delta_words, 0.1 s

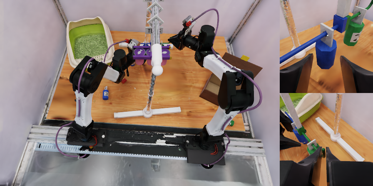R 172 672 670, -76 11 64, 64 -1 76, 5. L 39 762 663, 71 -7 70, 70 -5 -71, 54. Camera 921, 1 89 46, 100 -1 0

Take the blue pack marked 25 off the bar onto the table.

R right 0 close 5 L up 2 away 1 tipaway 1 open 1
